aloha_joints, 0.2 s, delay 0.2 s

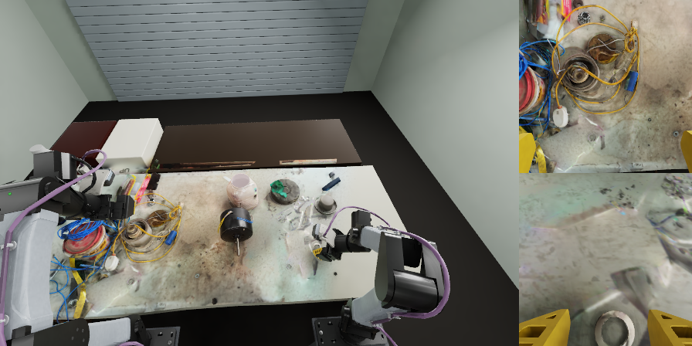R joints -17 90 35 -25 -45 -83, 265 -267 37, 32 64 -70, 93 -36 9, 47. L joints 12 78 98 -83 5 12, 279 354 316, 47 1 -88, -1 -100 -2, 93. Camera -88 -46 847, 67 -2 -75, -5 -100 -1
[0.212, 1.356, 1.711, -1.445, 0.094, 0.206, 1.00, -0.288, 1.568, 0.611, -0.441, -0.787, -1.454, 0.50]

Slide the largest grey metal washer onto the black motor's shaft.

[0.212, 1.356, 1.711, -1.445, 0.094, 0.206, 1.00, -0.316, 1.640, 0.632, -0.432, -0.786, -1.457, 0.51]
